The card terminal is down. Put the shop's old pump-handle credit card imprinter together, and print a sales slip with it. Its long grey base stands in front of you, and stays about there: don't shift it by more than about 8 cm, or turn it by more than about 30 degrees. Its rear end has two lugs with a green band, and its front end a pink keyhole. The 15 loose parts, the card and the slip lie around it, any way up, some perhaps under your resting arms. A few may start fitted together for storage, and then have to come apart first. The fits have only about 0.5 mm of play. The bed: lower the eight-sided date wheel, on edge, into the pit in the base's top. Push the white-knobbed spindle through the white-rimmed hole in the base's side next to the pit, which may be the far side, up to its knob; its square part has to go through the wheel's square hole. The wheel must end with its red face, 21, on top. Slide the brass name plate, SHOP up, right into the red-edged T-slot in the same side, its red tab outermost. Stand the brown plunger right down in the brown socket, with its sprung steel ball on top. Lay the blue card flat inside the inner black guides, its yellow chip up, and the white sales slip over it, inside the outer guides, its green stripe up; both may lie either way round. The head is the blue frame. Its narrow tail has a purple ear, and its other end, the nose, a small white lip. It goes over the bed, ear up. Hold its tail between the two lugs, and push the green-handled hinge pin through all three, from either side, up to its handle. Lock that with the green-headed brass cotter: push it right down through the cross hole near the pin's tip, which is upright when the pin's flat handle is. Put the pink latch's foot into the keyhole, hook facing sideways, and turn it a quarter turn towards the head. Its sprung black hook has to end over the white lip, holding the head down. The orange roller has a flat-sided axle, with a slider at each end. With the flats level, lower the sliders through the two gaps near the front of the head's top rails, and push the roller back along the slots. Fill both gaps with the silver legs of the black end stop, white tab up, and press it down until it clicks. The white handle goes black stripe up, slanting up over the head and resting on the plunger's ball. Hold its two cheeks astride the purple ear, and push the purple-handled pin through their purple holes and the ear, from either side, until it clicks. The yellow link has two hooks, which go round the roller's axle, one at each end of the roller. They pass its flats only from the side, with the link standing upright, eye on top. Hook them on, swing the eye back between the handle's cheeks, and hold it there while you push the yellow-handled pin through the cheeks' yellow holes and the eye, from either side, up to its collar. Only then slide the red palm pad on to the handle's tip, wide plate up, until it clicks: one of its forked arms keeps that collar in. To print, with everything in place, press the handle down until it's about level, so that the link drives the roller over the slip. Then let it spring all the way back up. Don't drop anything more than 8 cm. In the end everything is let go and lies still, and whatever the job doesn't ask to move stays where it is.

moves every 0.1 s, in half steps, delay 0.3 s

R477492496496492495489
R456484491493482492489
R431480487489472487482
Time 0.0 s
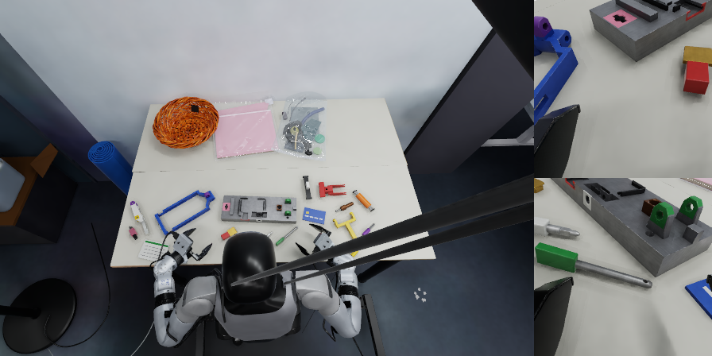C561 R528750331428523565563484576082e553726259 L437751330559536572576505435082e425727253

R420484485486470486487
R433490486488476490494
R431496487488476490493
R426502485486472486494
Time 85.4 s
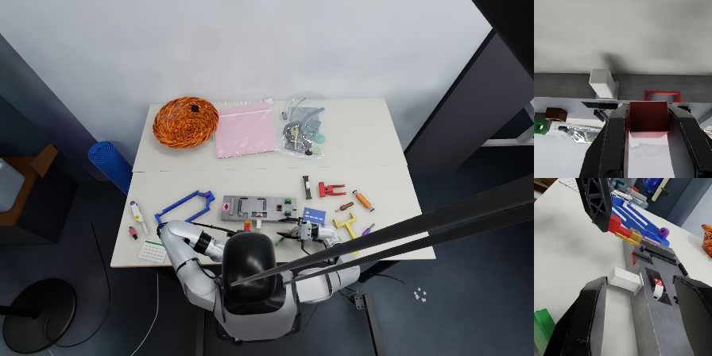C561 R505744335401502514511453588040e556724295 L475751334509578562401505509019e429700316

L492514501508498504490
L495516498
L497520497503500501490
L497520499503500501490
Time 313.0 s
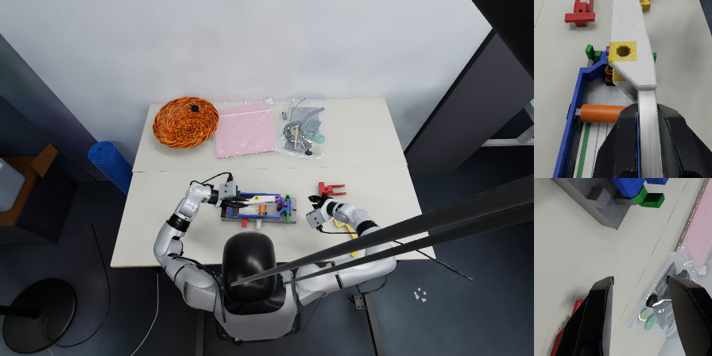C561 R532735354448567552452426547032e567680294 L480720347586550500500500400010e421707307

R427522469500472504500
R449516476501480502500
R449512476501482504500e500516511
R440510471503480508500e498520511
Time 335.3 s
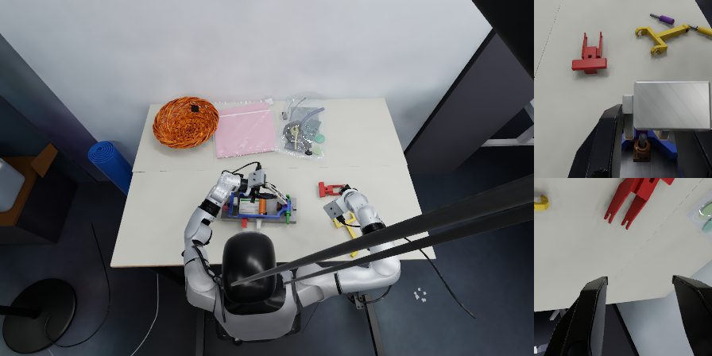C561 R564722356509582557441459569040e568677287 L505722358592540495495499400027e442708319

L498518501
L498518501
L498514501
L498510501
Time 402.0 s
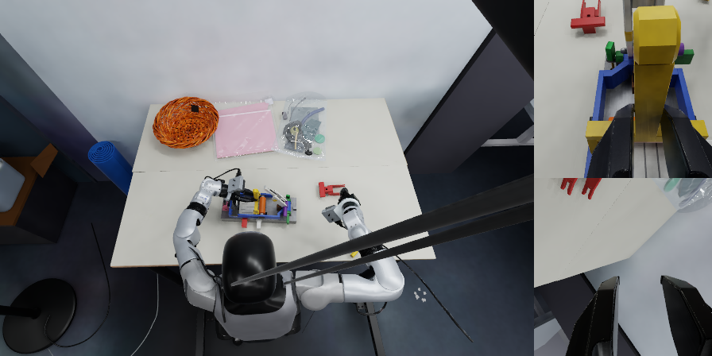C561 R564722359513557581437441551025e571686279 L487735359592539494494499400014e436706317

L499526498
L497522499
L497516499
L501510497
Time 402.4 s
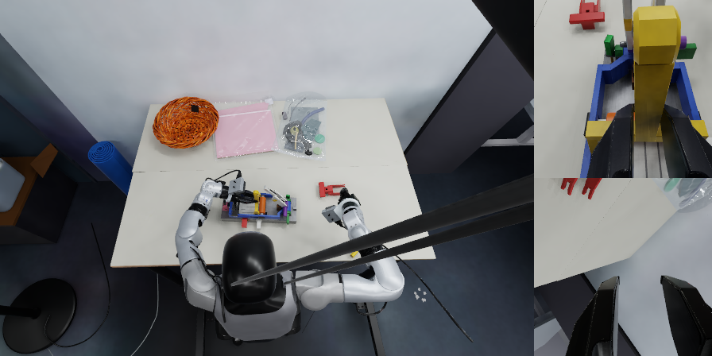C561 R564722359513557581437441551025e571686279 L488738359592539494494499400014e437708318

L503510497
L507508495
L509508497
L513508495
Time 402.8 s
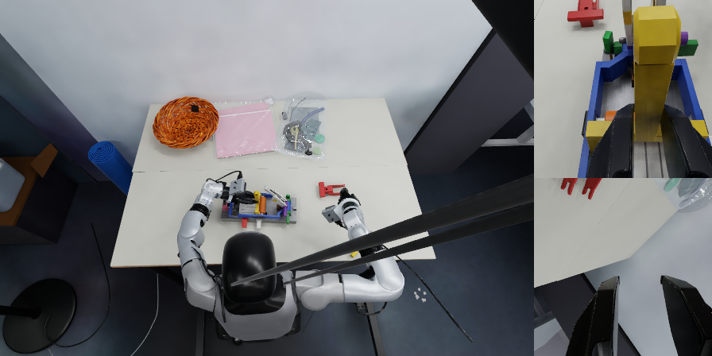C561 R564722359513557581437441551025e571686279 L488738359592539494494499400014e438708318

L516506496
L519504495
L519504495
L518504496
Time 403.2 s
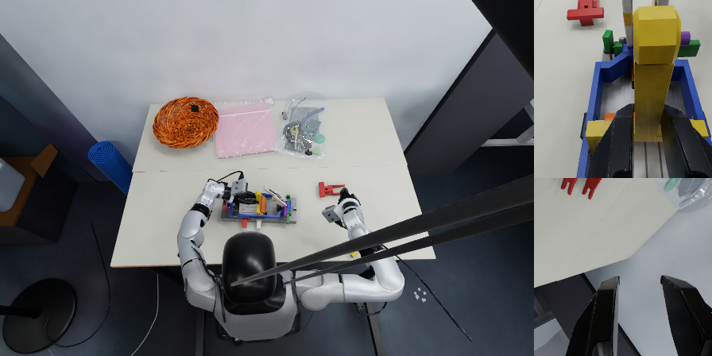C561 R564722359513557581437441551025e571686279 L490739359592540494494498400014e438708318

L512502498
L506502498
L504502499
L503502497
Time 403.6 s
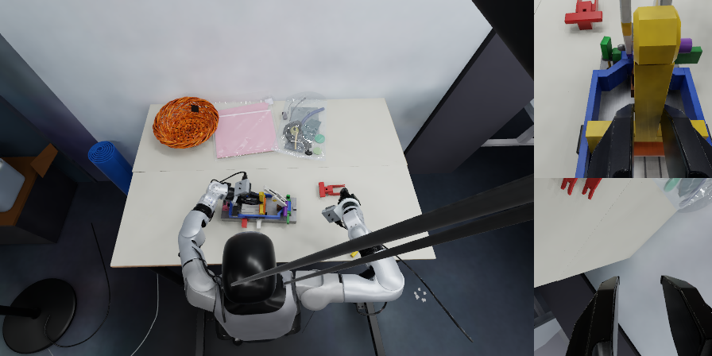C561 R564722359513557581437441551025e571686279 L492739358592539494494498400014e439709318

L503502497
L503502497
hold
hold
hold
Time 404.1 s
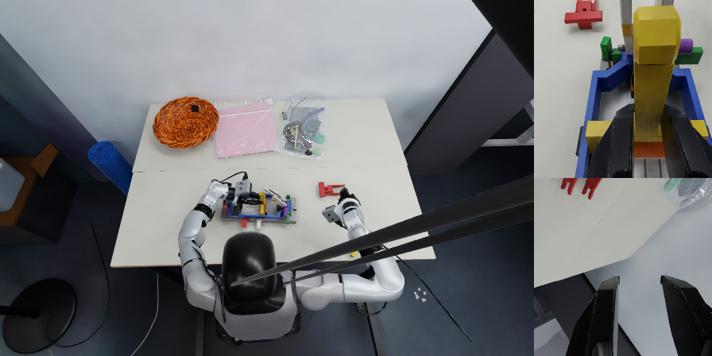C561 R564722359513557581437441551025e571686279 L492739358592540494495498400014e439708318

L509502497500500500507
L516500496
L522502496
L523504498
L521506499
L519506499
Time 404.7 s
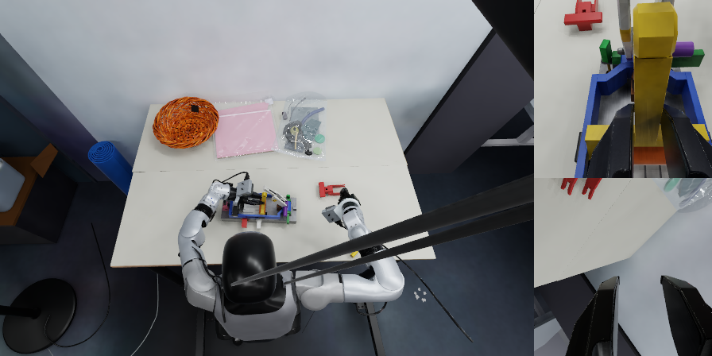C561 R564722359513557581437441551025e571686279 L494739358591540495495499400014e439709318

L517508500
L517510500
L511508500
L498506501
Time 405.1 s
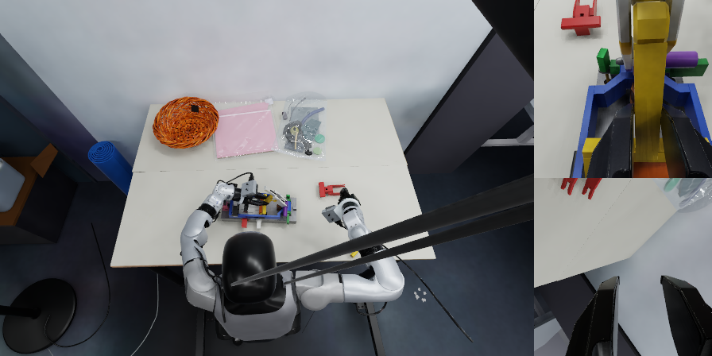C561 R564722359513557581437441551025e571686279 L499740358592540495494499400014e441709318

L490506502
L484504502
L480504503
L480504503
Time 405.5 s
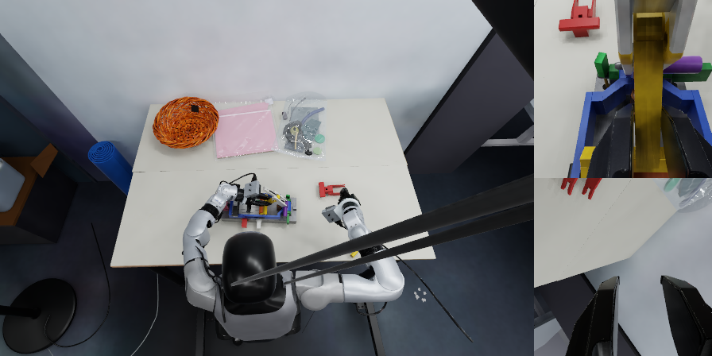C561 R564722359513557581437441551025e571686279 L500740358592540494494499400014e442709319

L482504504
L487504505
L489504504
L489504504
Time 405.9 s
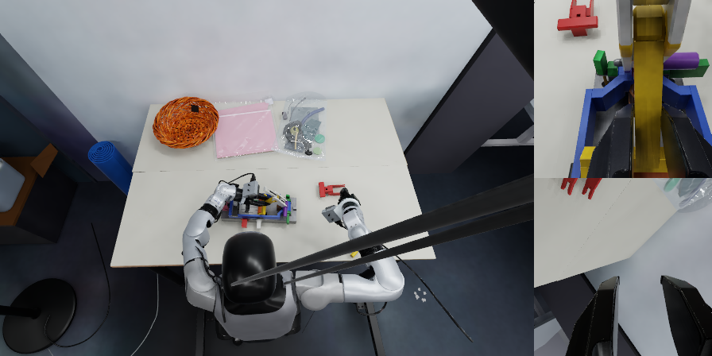C561 R564722359513557581437441551025e571686279 L498740357591540493493499400014e442709319

L491504503
L492504503
L494504502
L494504502
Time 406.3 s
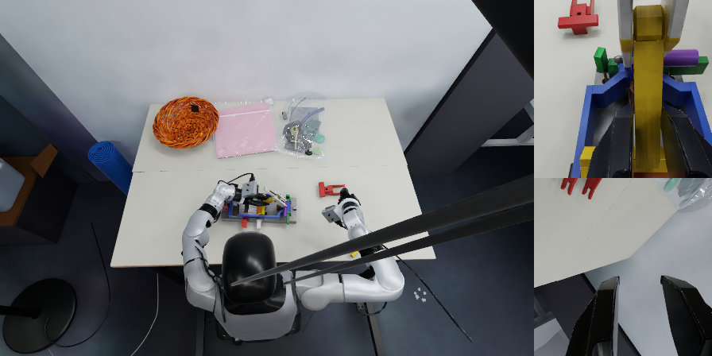C561 R564722359513557581437441551025e571686279 L498741358591540494493499400014e441709318

L496504501
hold
R504514477490500497500
R509530454482500492500
R509536439476498487507
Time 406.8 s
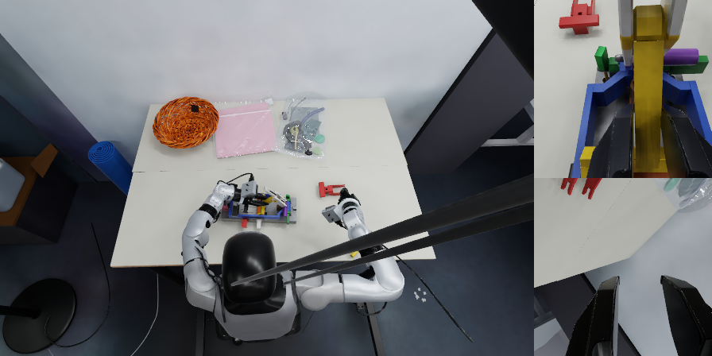C561 R564722359513557581437441551025e571687278 L497741358592540494494499400014e441710318

R506534436475496486507
R507534438475496486500
R507534438477496485500
R508536435475496486500
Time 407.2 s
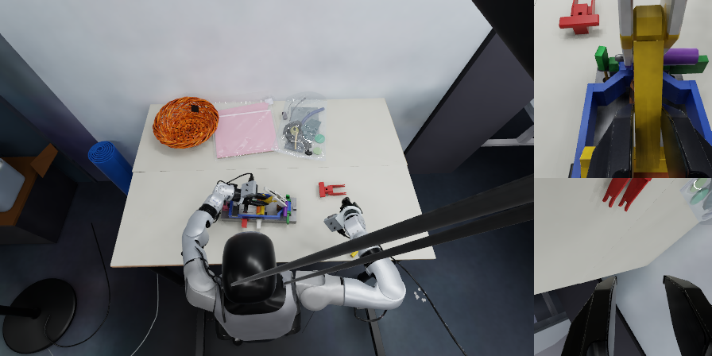C561 R567729348517567572436452560031e571689273 L497741358592540494494499400014e441710318

R507538433475496486500
R507540433474496486505
R509542431474496486505
R510542430474498486500
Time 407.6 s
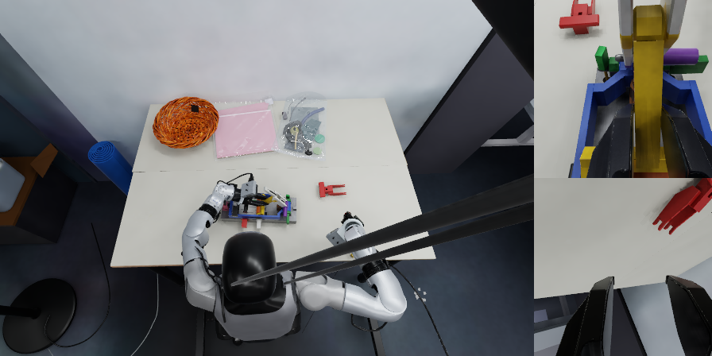C561 R569735336523576561432467566032e571691266 L497741358592540494494499400014e441710318

R505528456482498492500
R503526461485498493500
R503530456483498494500
R504530452481498494500
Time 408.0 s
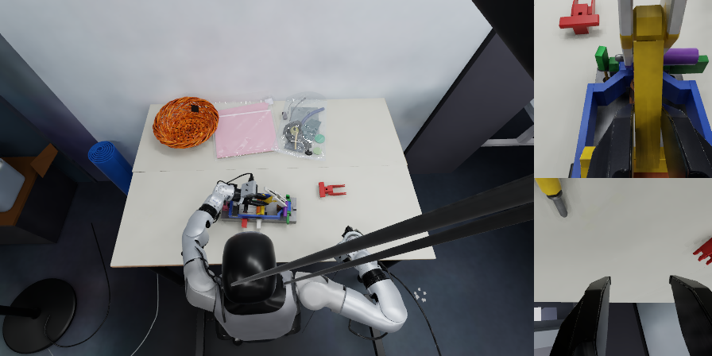C561 R572742326528582551430481569036e570690261 L497741358592540494494499400014e441710318

R504526458483498494500
R501522468488498496500
R500520472489500498500
R499518475489500498500
